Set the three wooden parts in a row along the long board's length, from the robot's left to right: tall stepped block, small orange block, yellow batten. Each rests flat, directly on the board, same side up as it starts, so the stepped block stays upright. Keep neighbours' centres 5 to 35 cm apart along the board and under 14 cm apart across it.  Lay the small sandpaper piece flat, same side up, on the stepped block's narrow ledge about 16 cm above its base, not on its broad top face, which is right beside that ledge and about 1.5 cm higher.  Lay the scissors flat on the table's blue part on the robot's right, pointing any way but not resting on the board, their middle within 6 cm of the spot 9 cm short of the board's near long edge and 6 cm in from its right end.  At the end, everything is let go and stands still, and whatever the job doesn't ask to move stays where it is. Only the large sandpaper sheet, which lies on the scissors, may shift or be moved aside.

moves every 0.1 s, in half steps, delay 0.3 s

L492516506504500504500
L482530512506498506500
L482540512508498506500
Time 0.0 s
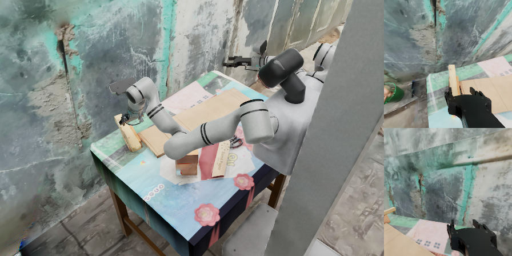C543 R543713609416527546549502587064e629703522 L434715495474583550587497550064e489677427

L484532512508498506500
L488528508506498506500
L492518506
L496516504502498502500
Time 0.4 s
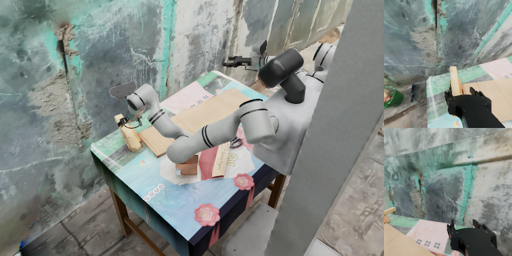C543 R543713609416527546549502587064e629703522 L431719498470579553586499550064e491680427

L494514504504498502500
L494514504
L494512502502500502500
L494510504504500504500
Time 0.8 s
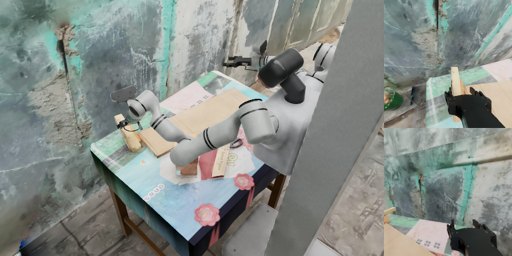C543 R543713609416527546549502587064e629703522 L429723499467576556586499551064e494684426

L494512504
L496510504502500502500
L498504502
hold
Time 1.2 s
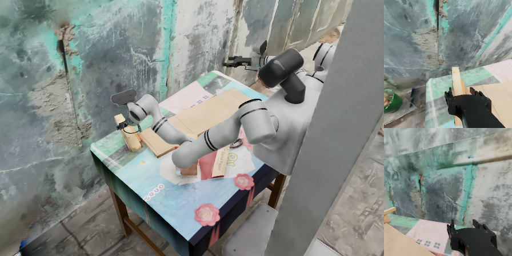C543 R543713609416527546549502587064e629703522 L428726500466575557586500552064e495686426

hold
hold
L496518502
L494536506
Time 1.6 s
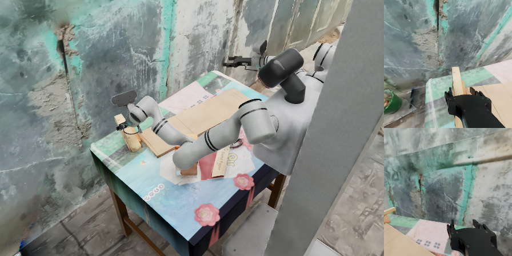C543 R543713609416527546549502587064e629703522 L427727500465574558586500552064e496686426

L496544506
L496536508
L496528506
L498518506
L498514506
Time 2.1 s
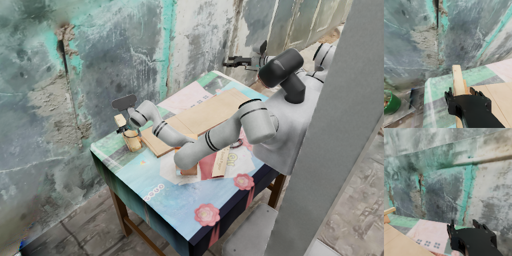C543 R543713609416527546549502587064e629703522 L426733501465574558586500552064e497687427

L498512506
L500512506
L500510506
L500512506
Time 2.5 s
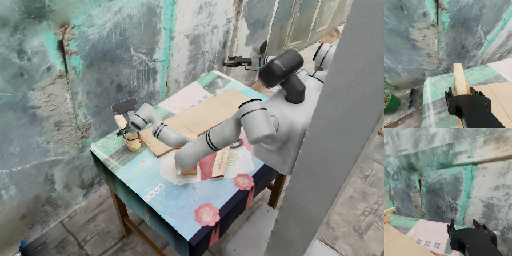C543 R543713609416527546549502587064e629703522 L425737502465574557586500552064e498688427

L500510506
L500508506
L500504506500500500460
L502502504500500500460
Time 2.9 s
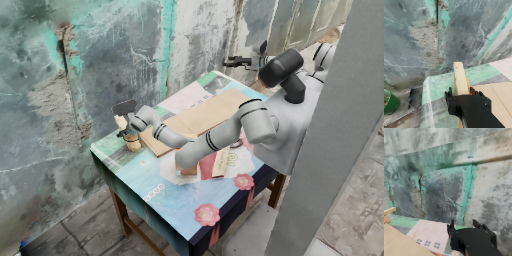C543 R543713609416527546549502587064e629703522 L425739503465574557586500552064e498688428

L502500502500500500460
L500498502500500500462
L500500500500500500462
L500500500500500500462
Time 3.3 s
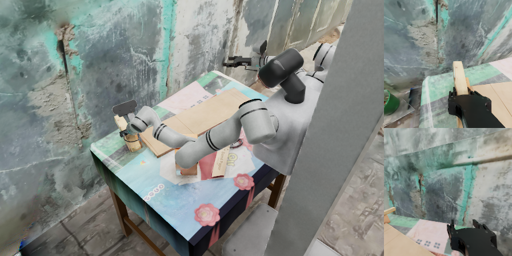C543 R543713609416527546549502587064e629703522 L425740503465574557586500552038e498688428

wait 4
L502476502
L504454506
L514450528500506502490
L531462546500510500490
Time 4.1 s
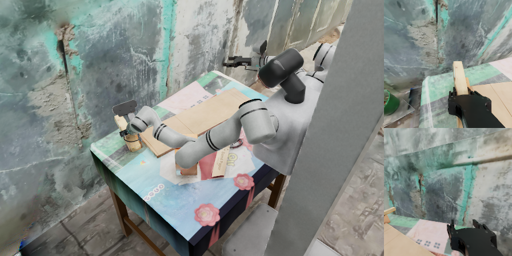C543 R543713609416527546549502587064e629703522 L425740503465574557586500552038e498688428

L527480534500506500490
L527482536500506500490
L537484545498508500490
L547476561500512500490
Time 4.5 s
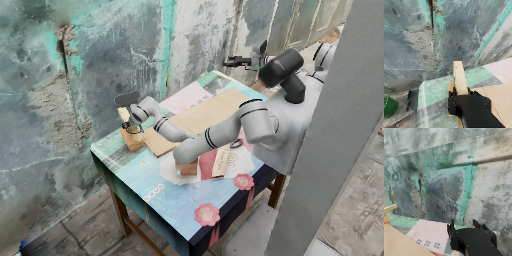C543 R543713609416527546549502587064e629703522 L429732509467574558587500549038e497686431

L549478557500512500490
L549480553498512500490
L551482553498514500490
L553486551500514500490
